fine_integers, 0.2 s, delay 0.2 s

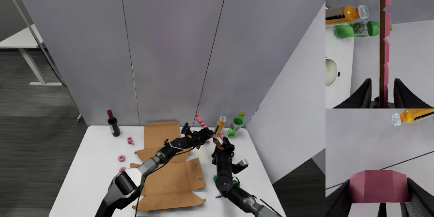R 375 -245 298, 97 -22 -14, -7 33 -94, 55. L 436 -199 284, 50 -83 -25, 3 -28 96, 25. Camera -46 32 945, 71 2 -71, 3 -100 1
37480,-24498,29762,-9102,16013,-10728,5514,43582,-19919,28394,18094,3915,4662,2526

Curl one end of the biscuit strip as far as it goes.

37736,-24796,30010,-8932,16002,-10710,4949,43730,-19850,29298,17917,3847,4923,2690
